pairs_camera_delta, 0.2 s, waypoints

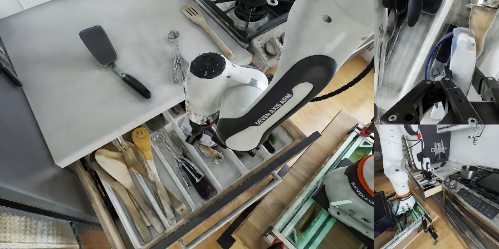R 40 41 772, 0 46 89, -51 76 -40, 31. Camera 591, 0 -45 -89

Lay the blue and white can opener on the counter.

position x=+7 y=-17 z=-45 rotation rx=+0.1 ry=-0.1 rz=-0.5 grip=-31
